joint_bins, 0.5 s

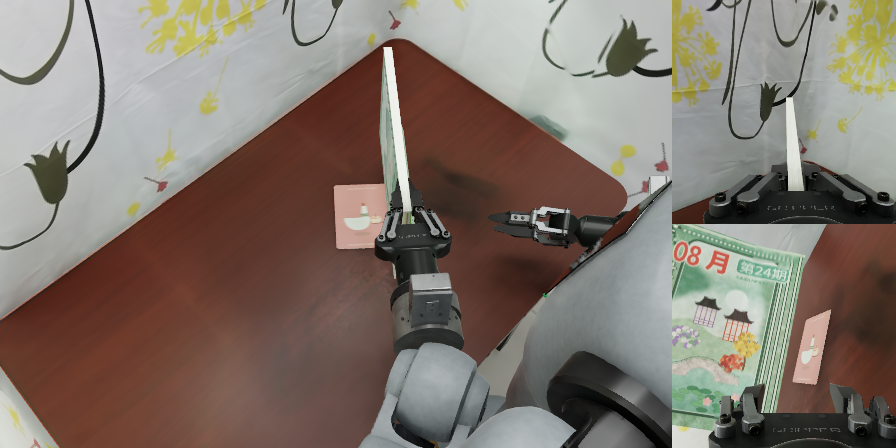R joints -131 29 18 121 101 23 -24, 254 -198 105, 84 45 -29, -8 -43 -90, 60. L joints 73 -40 22 -140 -30 13 -28, 339 -49 273, 74 -66 -16, -66 -75 3, 13. Camera 58 346 953, 37 -36 -85, -70 -72 0

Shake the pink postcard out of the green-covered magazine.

128 128 128 128 128 128 128 150 171 136 117 133 132 78 106 0
